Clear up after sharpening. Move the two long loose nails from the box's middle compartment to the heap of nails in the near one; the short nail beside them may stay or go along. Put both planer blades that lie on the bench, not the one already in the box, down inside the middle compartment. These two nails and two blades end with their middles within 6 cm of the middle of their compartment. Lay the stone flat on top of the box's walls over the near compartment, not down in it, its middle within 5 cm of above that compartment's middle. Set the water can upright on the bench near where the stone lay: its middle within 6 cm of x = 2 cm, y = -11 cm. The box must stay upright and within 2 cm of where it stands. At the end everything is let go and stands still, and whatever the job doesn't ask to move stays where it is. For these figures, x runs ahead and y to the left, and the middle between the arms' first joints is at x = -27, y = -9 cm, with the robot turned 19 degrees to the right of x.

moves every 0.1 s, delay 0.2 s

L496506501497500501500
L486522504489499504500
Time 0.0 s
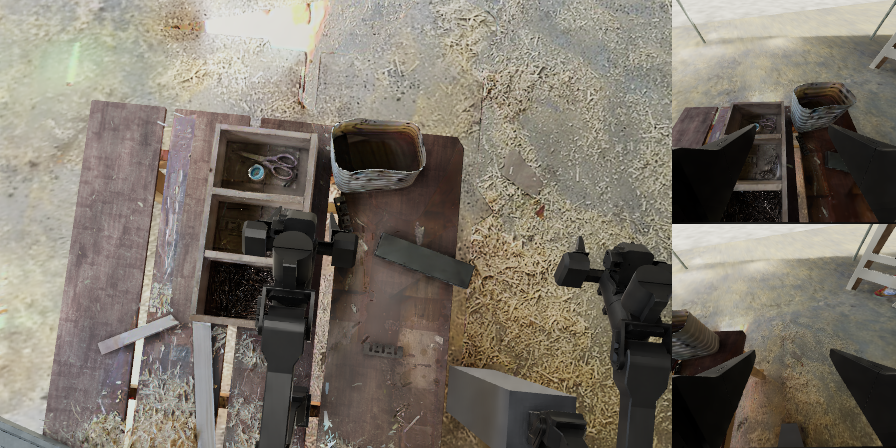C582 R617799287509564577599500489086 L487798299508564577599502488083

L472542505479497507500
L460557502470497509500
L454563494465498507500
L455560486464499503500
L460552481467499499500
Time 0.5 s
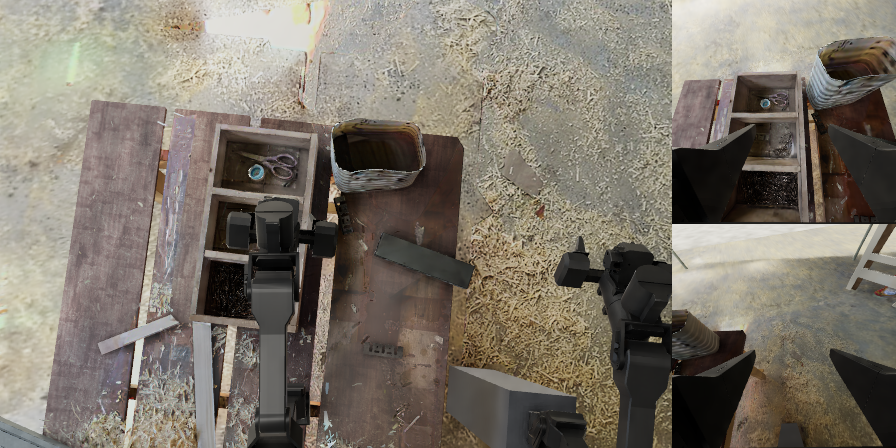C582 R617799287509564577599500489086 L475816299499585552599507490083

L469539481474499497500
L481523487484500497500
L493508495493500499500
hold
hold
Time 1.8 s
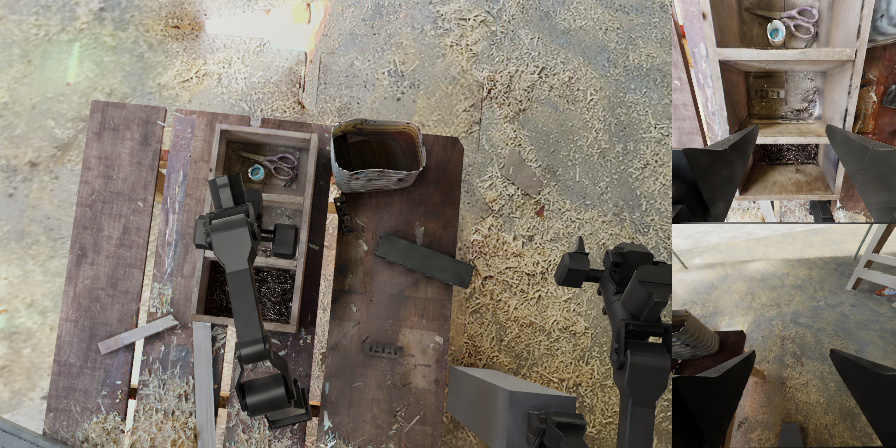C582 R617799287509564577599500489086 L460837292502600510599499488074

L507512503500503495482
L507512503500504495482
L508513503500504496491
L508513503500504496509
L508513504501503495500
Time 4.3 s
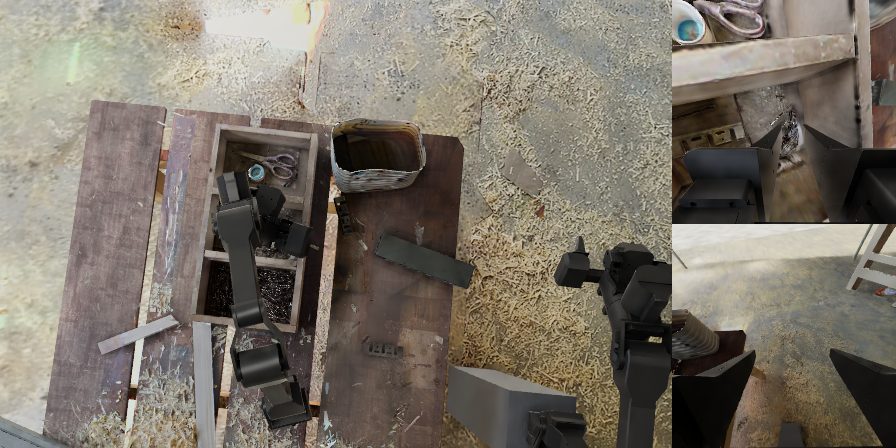C582 R617799287509564577599500489086 L473858297532594509591472468023

L502503501500501499500
L503504501500501498500
L501503501
L501501500
hold
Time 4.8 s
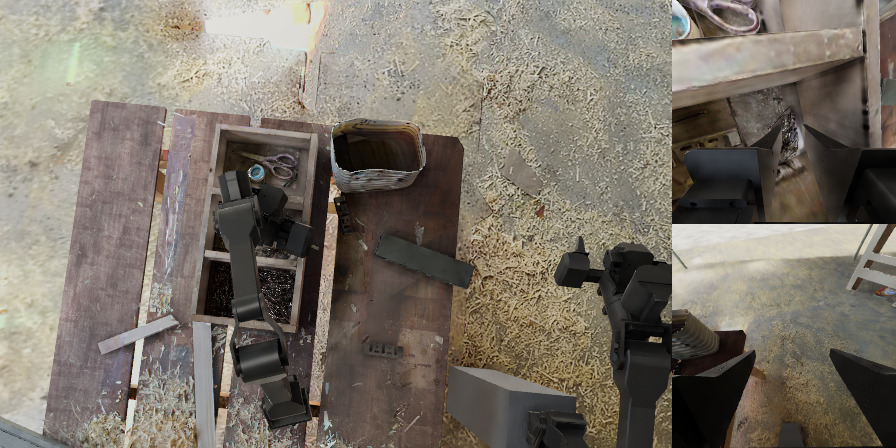C582 R617799287509564577599500489086 L474860298535594508589470466023

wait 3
L500502500
L500503500
L500504500
L501505499
L500504500
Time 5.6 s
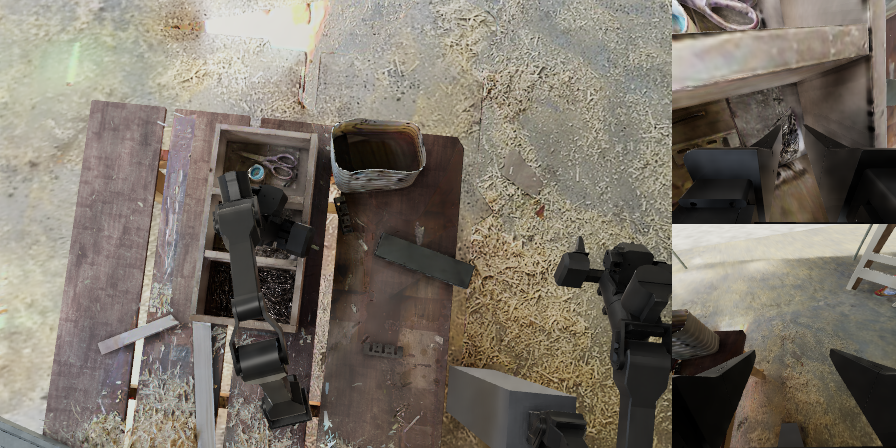C582 R617799287509564577599500489086 L474861298535593508589470466023

L500503500
L500504500
L500505500
L500504500
L500503500
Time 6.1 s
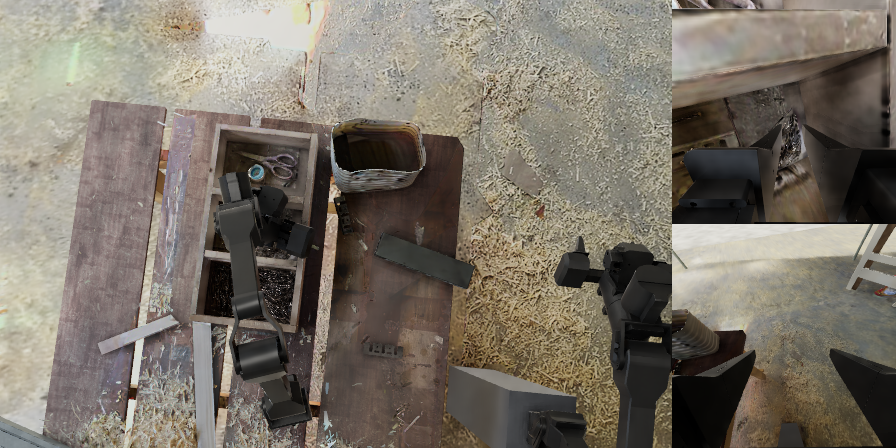C582 R617799287509564577599500489086 L474863298535593508589470466023

L500503500
L500503500
L500502500
L500502500
L501503500
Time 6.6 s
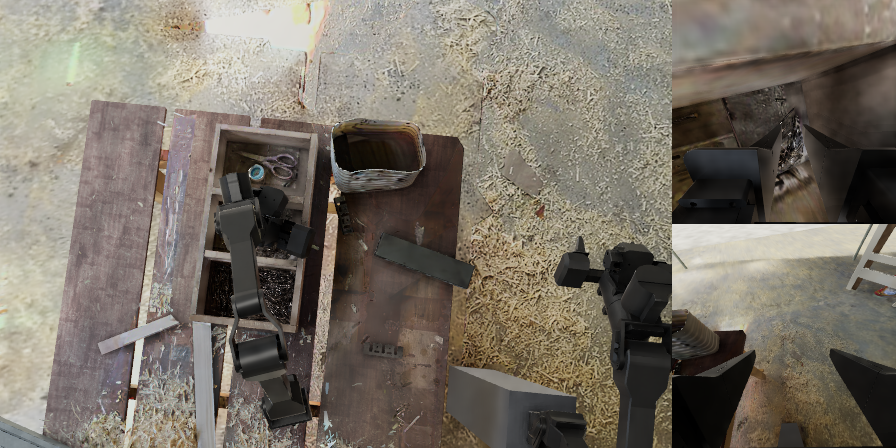C582 R617799287509564577599500489086 L474864298535593508589470466023

L500503500
L500503500
L500503500
L500502500
L500503499
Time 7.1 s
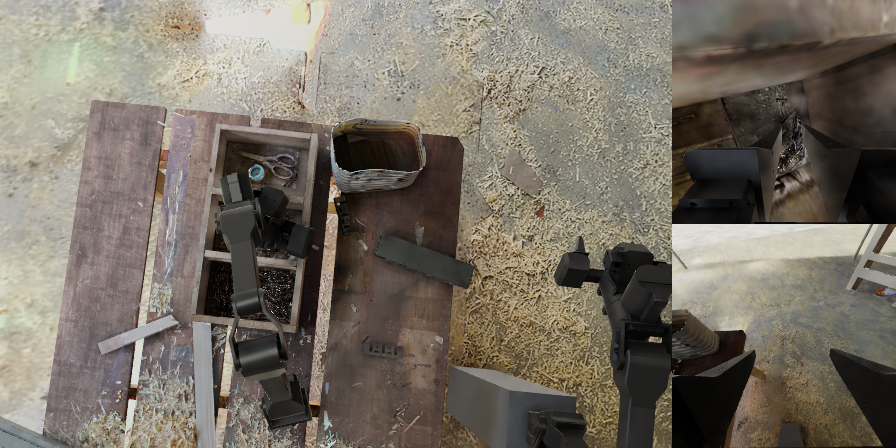C582 R617799287509564577599500489086 L475865298535593508589470466023

L500500500
L500500500
L500500500
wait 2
L500501500
L498501500499499502500
L496501499499498504500
L495501499499497504500
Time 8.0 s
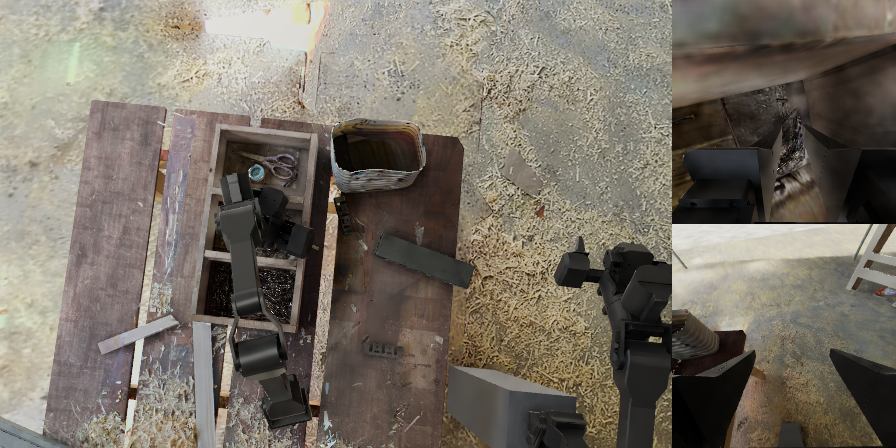C582 R617799287509564577599500489086 L475865298535593508589470466023

L495501498499497504500
L495501499499498503500
L496500499499498503505
L496500498498497503505
L496500498498496503510
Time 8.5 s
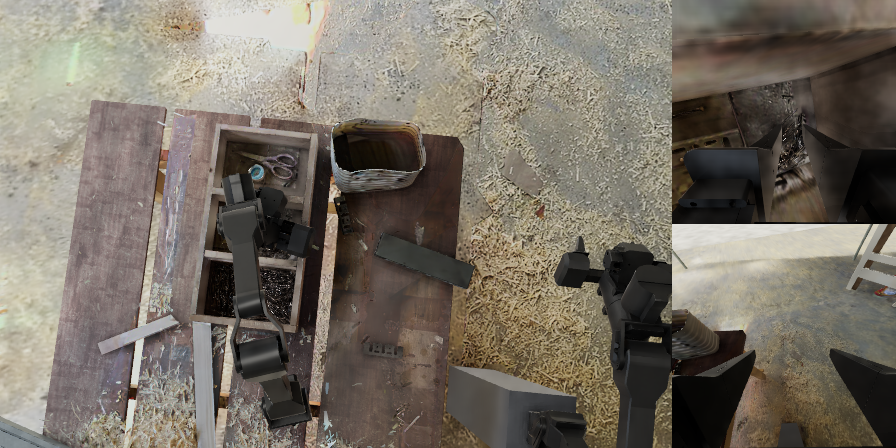C582 R617799287509564577599500489086 L473866298529595508592474470023

L496500498498496503508
L496500498499497502505
L496500499500497502500
L495501498500497501500
L495501499500497501500
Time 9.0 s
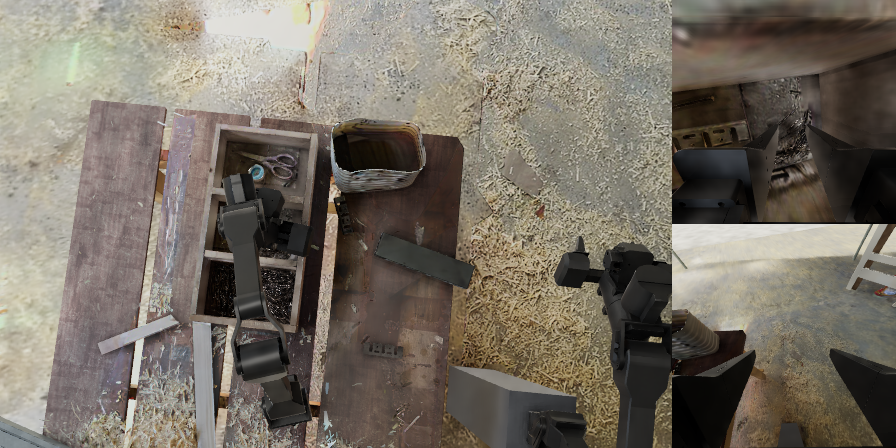C582 R617799287509564577599500489086 L471865297524597507594478475031

L495501499500497501500
L495501499500497501500
L495501499500496501500
L495501499500496501500
L496501498500497501500
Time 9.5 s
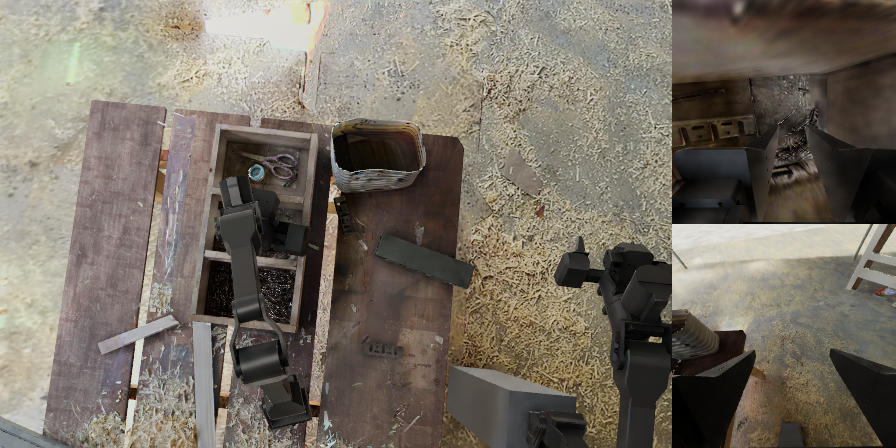C582 R617799287509564577599500489086 L469866296522597508596480480031

L495500499500497501500
L497501499
hold
hold
hold
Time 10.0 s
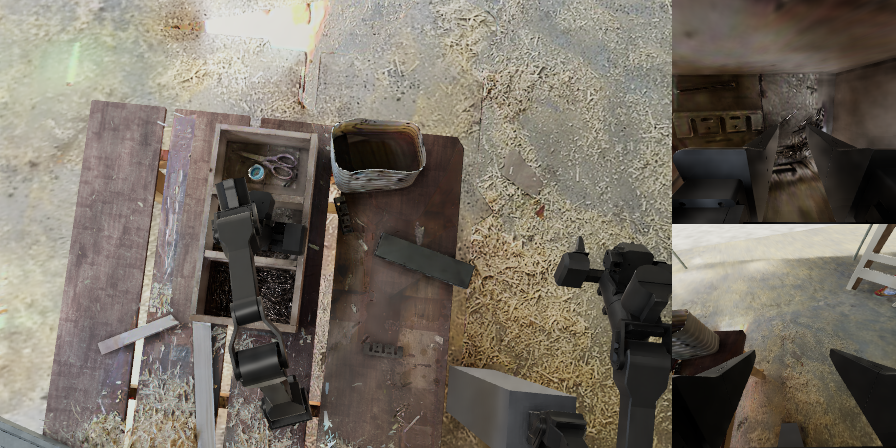C582 R617799287509564577599500489086 L467866296521597510597481485031

L501499500
L502497500500500499500
L503496500
L503497499500500498500
L504496500
L504496501
L504496501501500499500
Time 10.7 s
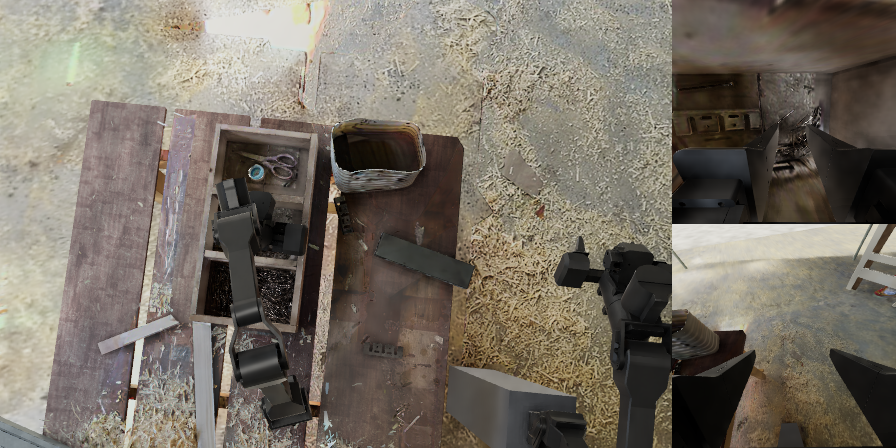C582 R617799287509564577599500489086 L468865296522597509597480485031

L503496500501500498500
L503496500
L504499499500500498500
L505500500
L505500500500500497500
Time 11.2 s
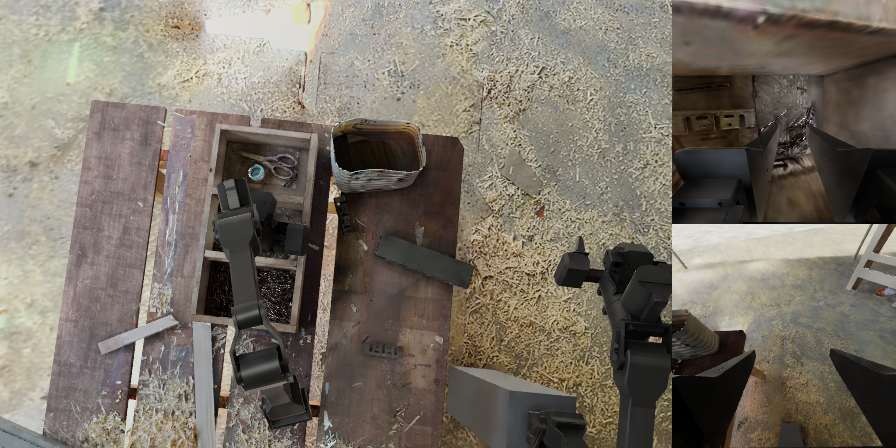C582 R617799287509564577599500489086 L469863296524597510596478485031

L505500501
L506501500500500497500
L505501500
L505501500501499498500
L505501500501500498500
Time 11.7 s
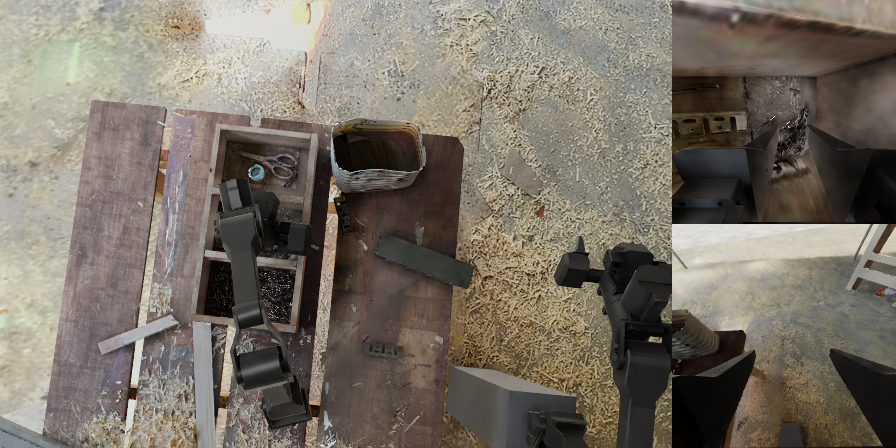C582 R617799287509564577599500489086 L472863296527596510595474485031

L505500501501500497500
L503500501
hold
hold
hold
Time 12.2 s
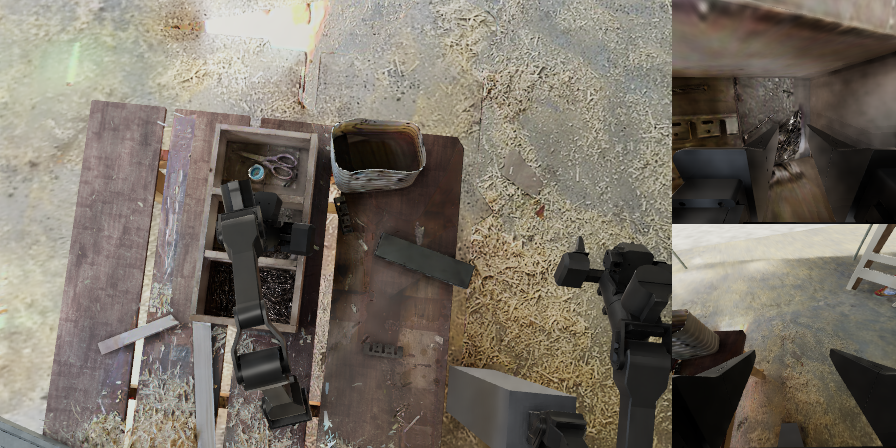C582 R617799287509564577599500489086 L473863296530595512595471485031

hold
L500498499500498500500
L499497499500495500500
L499497499499495500500
L499500500
L499503500
L499504500
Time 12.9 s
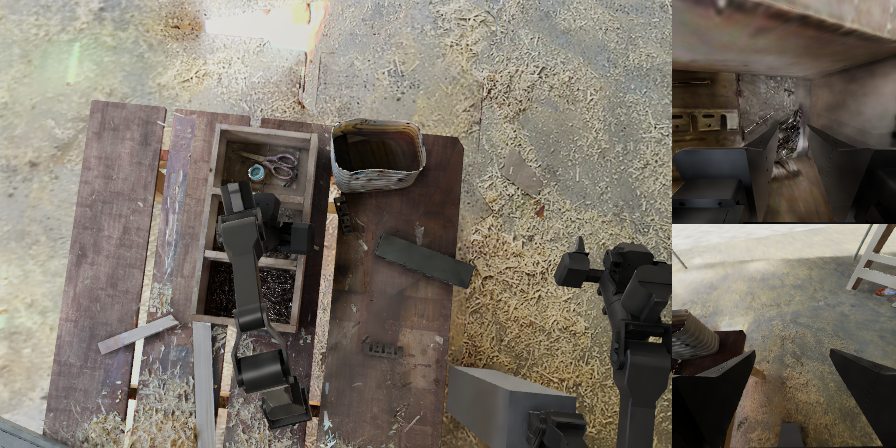C582 R617799287509564577599500489086 L473863296530595513595471490031

L499504500
L499503500
L500504499
L500503500
L499502500
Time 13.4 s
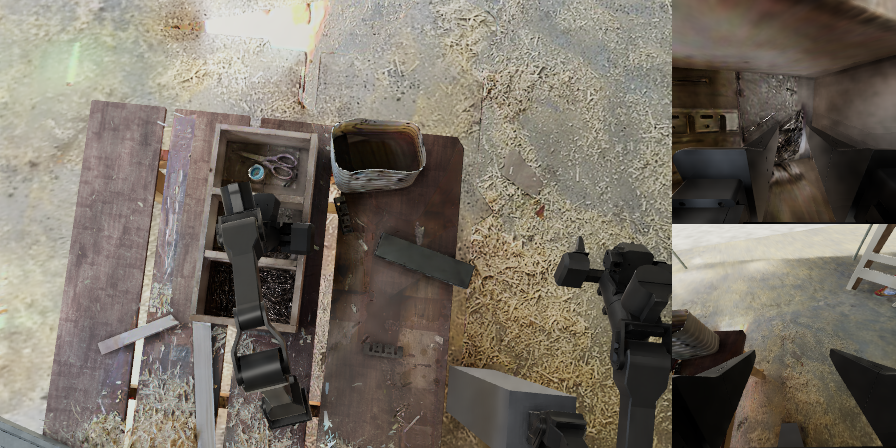C582 R617799287509564577599500489086 L473864296530595513595471490031

L500502500
L500503500
L500503500
L499503500
L499503500
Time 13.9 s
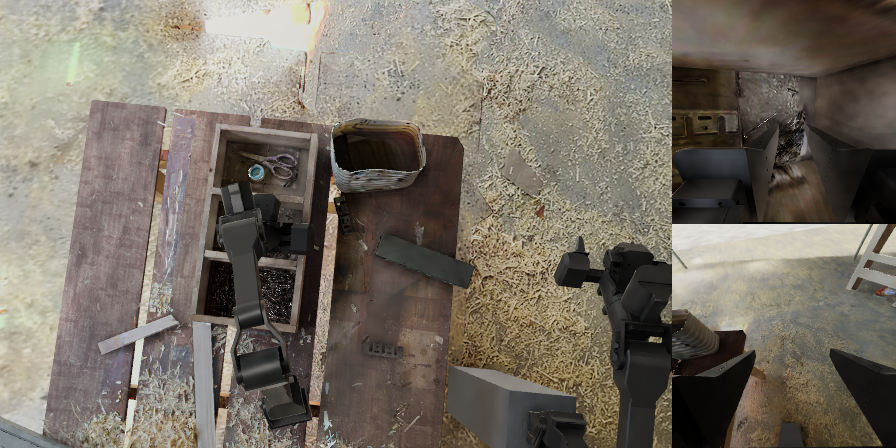C582 R617799287509564577599500489086 L473865296530595513595471490031

L500500500
hold
L500500500
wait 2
L499499500
L498500499501500500500
L499500501
L498500503
L499499505501500501500
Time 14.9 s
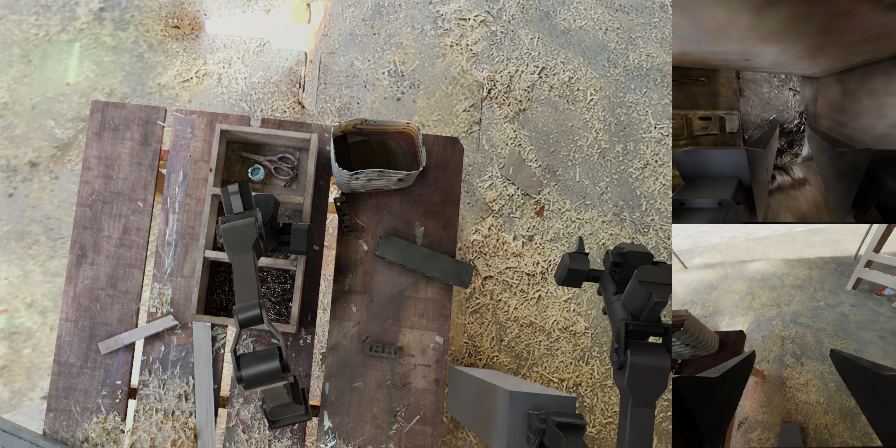C582 R617799287509564577599500489086 L473866296530595513595471490031

L499499506
L498501506
L498500505500499501500
L499500505
L499500503
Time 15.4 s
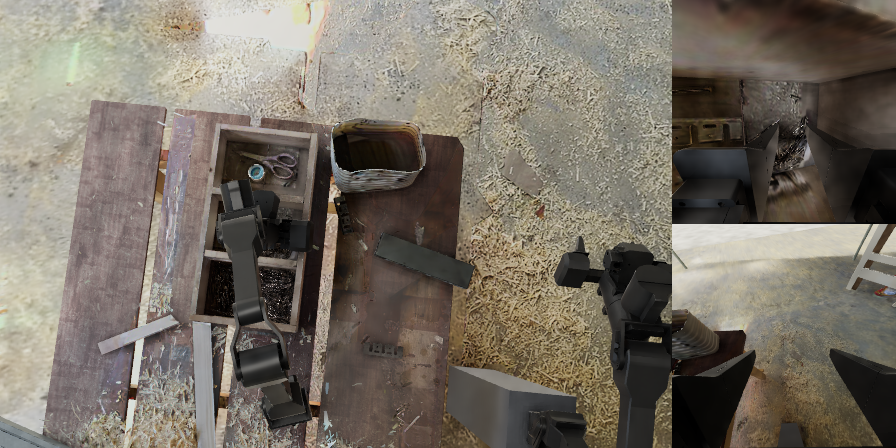C582 R617799287509564577599500489086 L472866298529595514596472489031

L499499504
L498499504
L499500505
L499500505
L499500504
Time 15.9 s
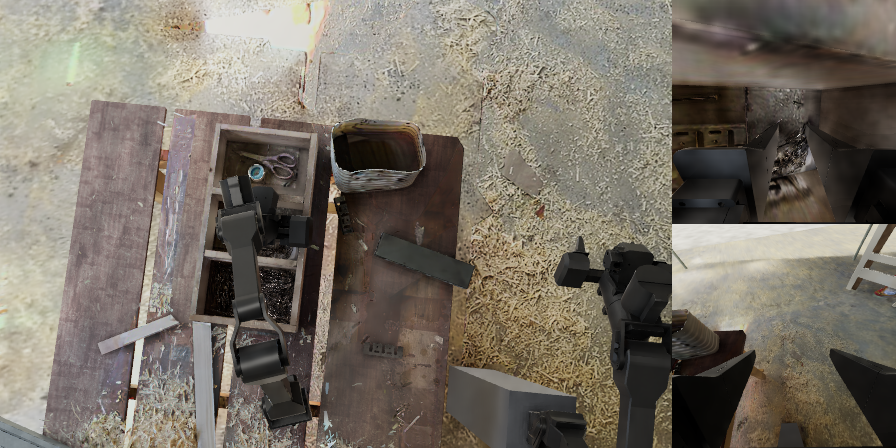C582 R617799287509564577599500489086 L472866300528595514596473490031

L498499504
L498500504
L498500504
L497500504
L498500504
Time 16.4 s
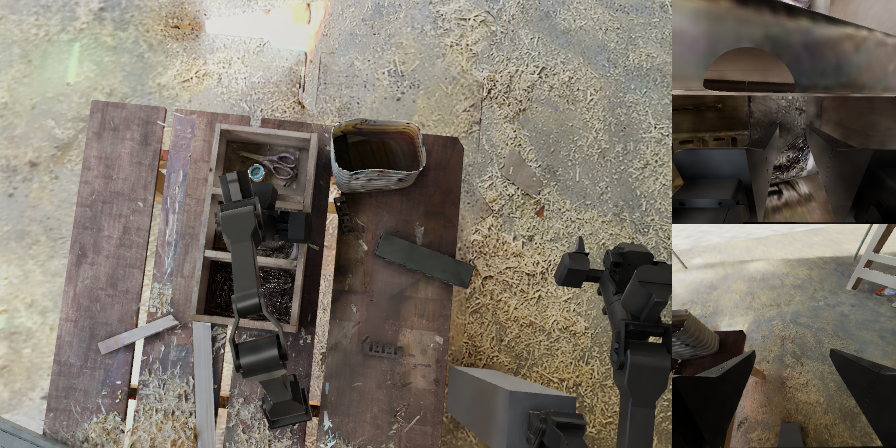C582 R617799287509564577599500489086 L471866302528595514596473490031

L498500504
L497500504
L497499504
L497500504
L497500504
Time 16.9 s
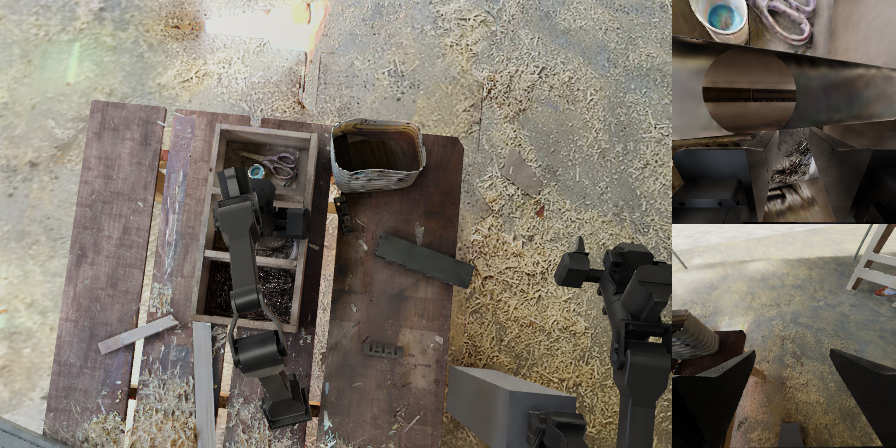C582 R617799287509564577599500489086 L470866304528595514596473490031

L497500502
hold
hold
hold
L500498500
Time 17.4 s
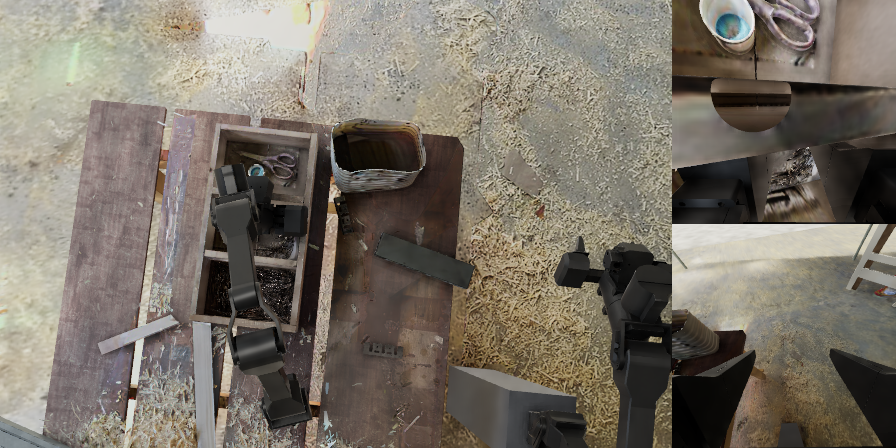C582 R617799287509564577599500489086 L469866305528595514596473490031

L500497499
L499495499
L499494499
L499495499500500501500
L499495499
L499495498
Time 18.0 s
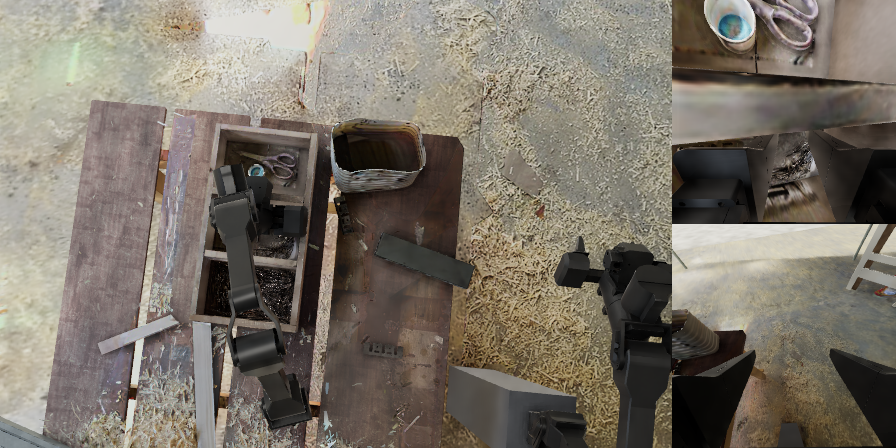C582 R617799287509564577599500489086 L469864305528595514596473491031

L500496500
L499498499501500502521
L498498497502500503521
L498497496502500503510
L498498496502500503500
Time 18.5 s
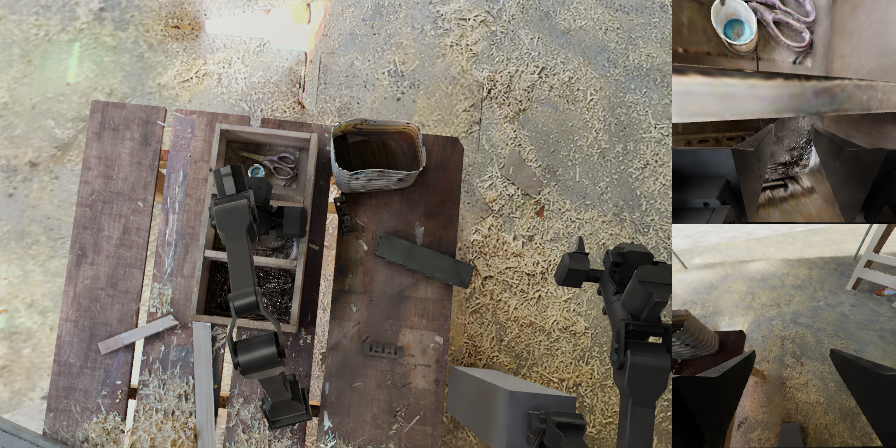C582 R617799287509564577599500489086 L469863304526595514596475490048

L498498497502499503500
L498498497502499503500
L498497497501499503500
L498499497
hold
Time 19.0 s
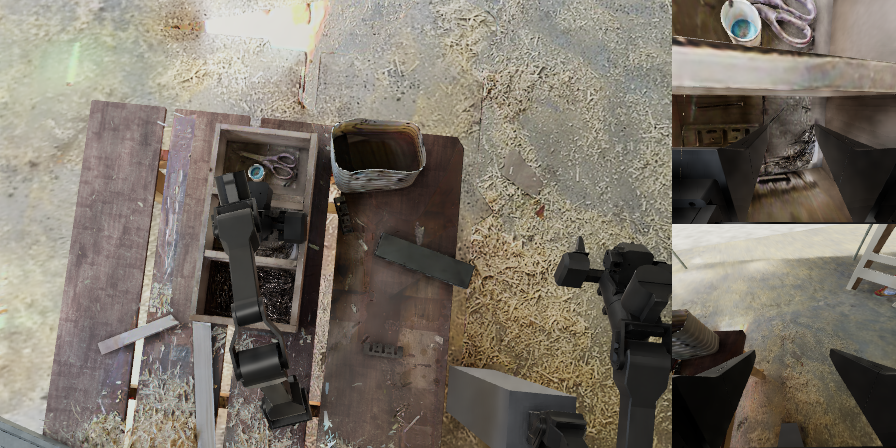C582 R617799287509564577599500489086 L468862302521596517598480490052

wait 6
L500500502
L500501504499501501500
L500502504498501501500
L500502504497501501500
L500500503
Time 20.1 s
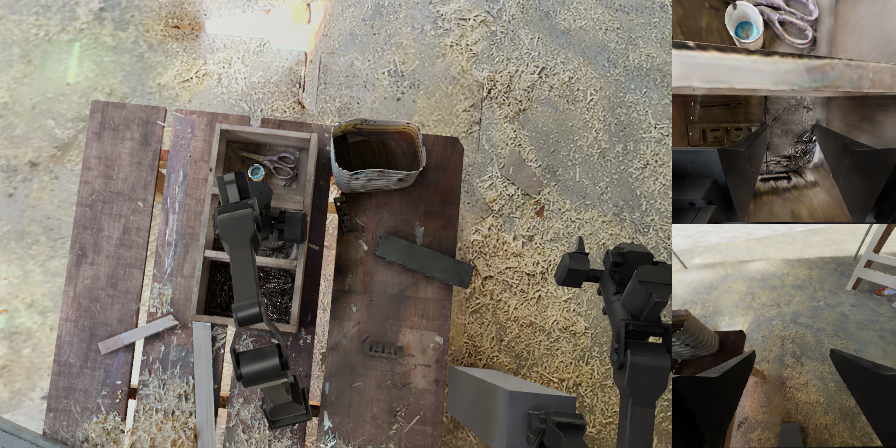C582 R617799287509564577599500489086 L467862302519597517598482490052

L500501503
L499502503499500501500
L499502505498500501500
L500502505497501501500
L500503503
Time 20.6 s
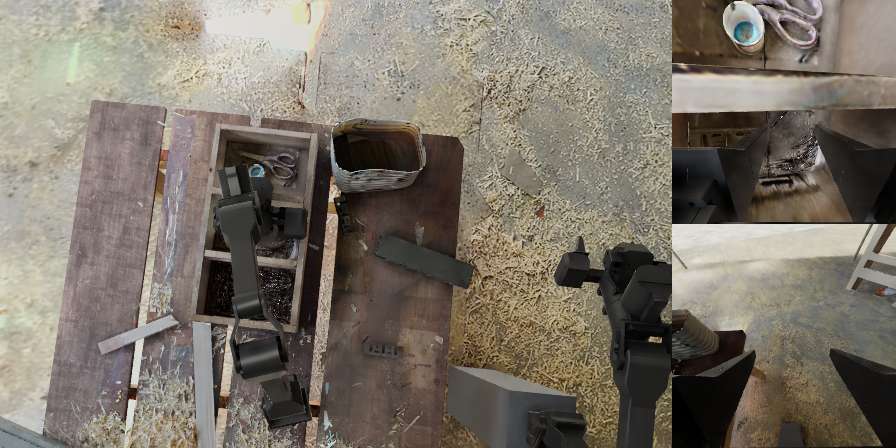C582 R617799287509564577599500489086 L467862304518597513598483490052

L500504501
L500504501
L500503500
L500503500
L500502500
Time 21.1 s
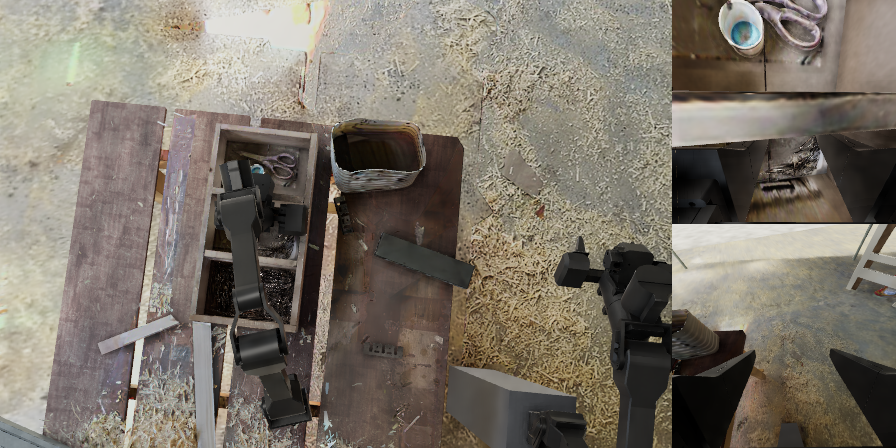C582 R617799287509564577599500489086 L467864305518598511598483490052

L500503500
L500503499
L500503500
L500502500
L500502500
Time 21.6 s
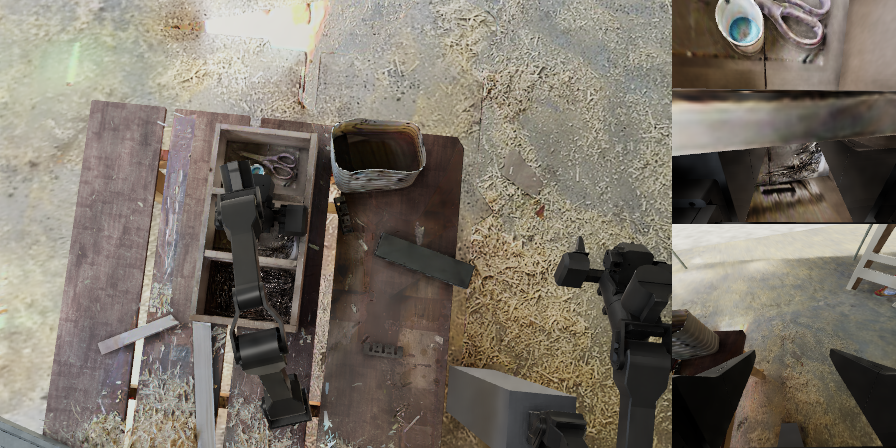C582 R617799287509564577599500489086 L467865305518598511598483490052

L500502500
L500503500
L500503500
L500503500
L500500500
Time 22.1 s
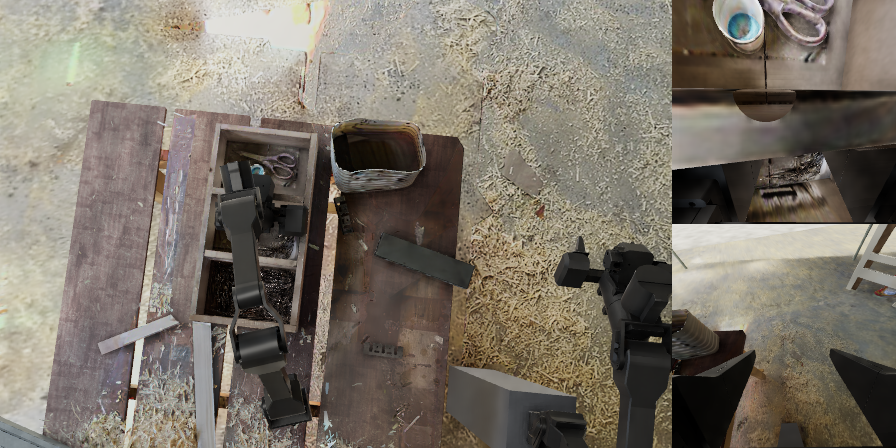C582 R617799287509564577599500489086 L467866305518598511598483490052

hold
L501499500
hold
hold
hold
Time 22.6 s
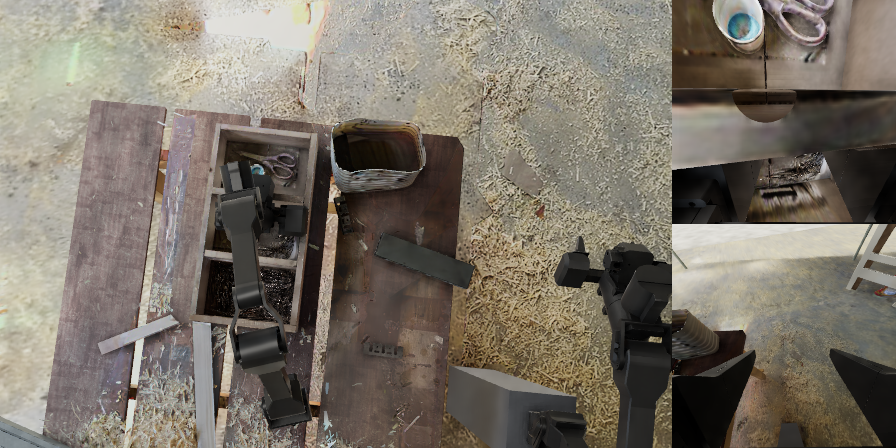C582 R617799287509564577599500489086 L467866305518598511598483490052

L499500500
L500500498499500500500
L501500496497500501500
L501500496497500501500
L501500498497501500495
L500501499497501500495
L499501500498501500493
L499501499498500500500
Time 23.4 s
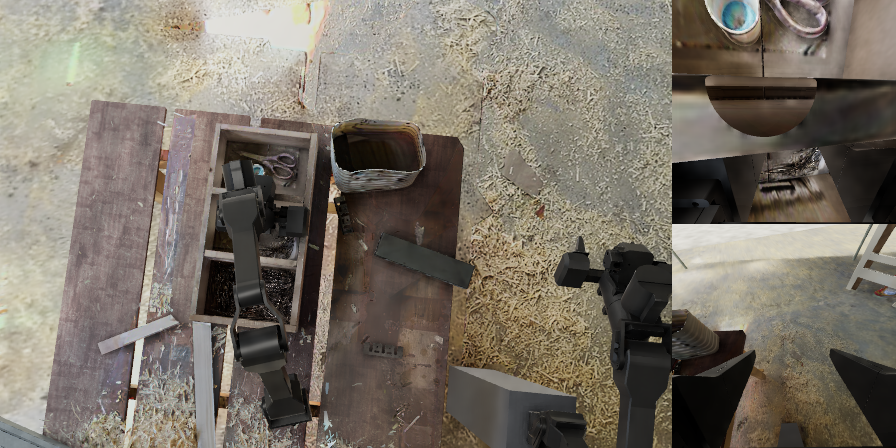C582 R617799287509564577599500489086 L467866303517598507598484490047

L501501499
L503500499
L504500499
L504501499
L503500500
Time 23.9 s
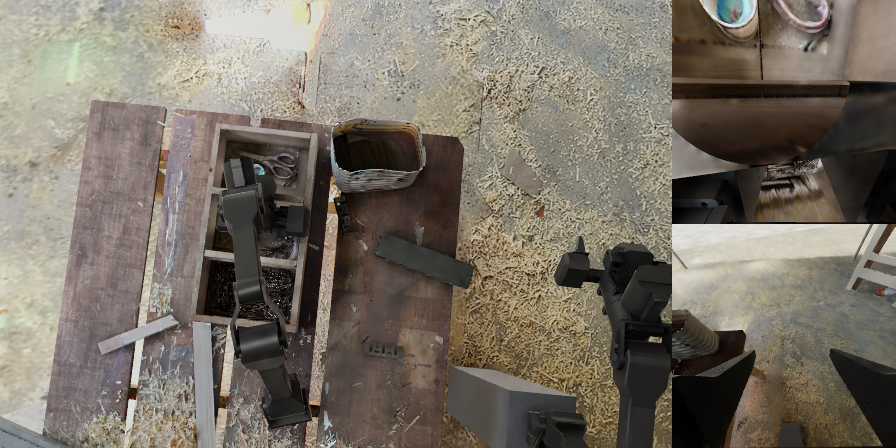C582 R617799287509564577599500489086 L468866303517598504598483490043

L503499500
L504500499
L504500499500500499500
L505500499
L502500501
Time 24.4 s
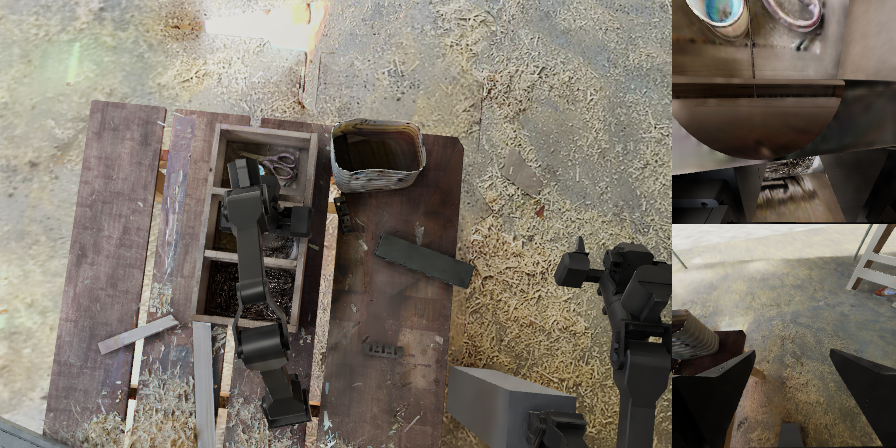C582 R617799287509564577599500489086 L470866303517598504598483490043

L501500500
hold
hold
L500498500501500499495
L499497500501500499495
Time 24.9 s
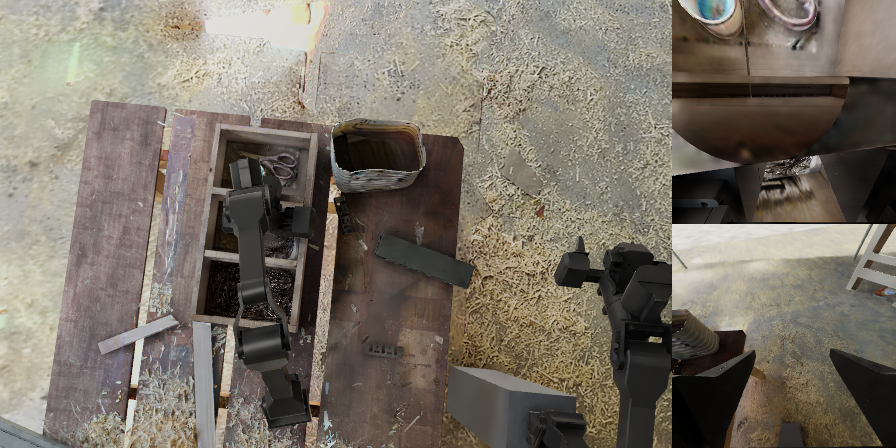C582 R617799287509564577599500489086 L471866302518598504598483490043

L499496500
L499495500
L499495500501500500500
L499495500
L498495499501500500500
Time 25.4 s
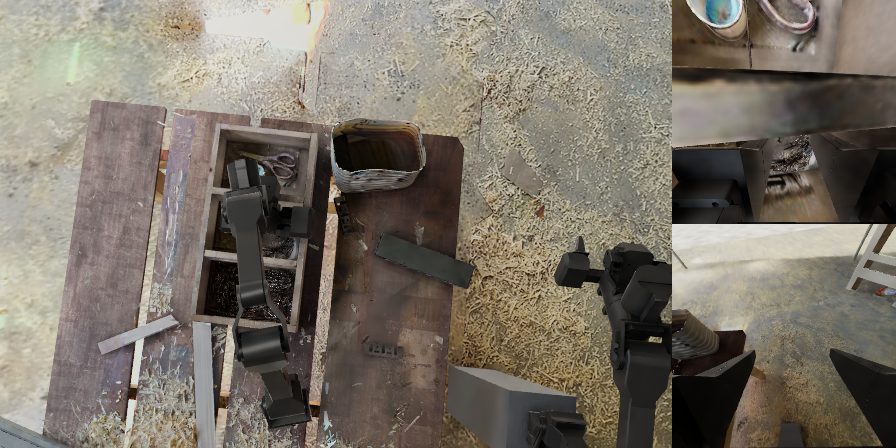C582 R617799287509564577599500489086 L470865302519598505598482490036

L499497500
L499499499503500500482
L497499499504499500482
L496499499505499499491
L495499498505499499509
